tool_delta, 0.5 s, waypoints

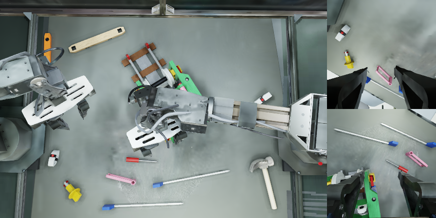R 5 687 -14, 6 92 -38, -91 -11 -40, 65. L -217 652 54, -1 96 -28, 81 17 56, 36. Camera 845, 1 99 13, 100 -1 0

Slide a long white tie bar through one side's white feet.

R534533533525497437501 L500500500500500500501
